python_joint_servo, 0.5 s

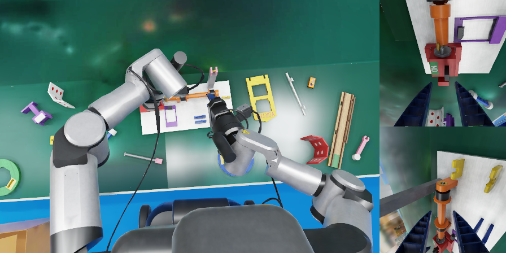R joints -25 -33 55 -104 7 53 66, 422 -57 77, 69 21 -70, -70 -7 -71, 38. L joints -76 26 -82 -55 69 80 127, 444 153 87, 2 27 -96, -100 -5 -3, 40. Camera 184 21 1071, 15 -1 -99, -6 -100 0
right.servo_j([-0.430, -0.583, 0.964, -1.808, 0.122, 0.918, 1.145])
right.gripper.move(0.038)
left.servo_j([-1.334, 0.446, -1.425, -0.954, 1.212, 1.396, 2.210])
left.gripper.move(0.040)

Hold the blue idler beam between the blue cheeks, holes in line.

right.gripper.move(0.039)
left.servo_j([-1.365, 0.470, -1.410, -1.012, 1.225, 1.438, 2.187])
left.gripper.move(0.041)
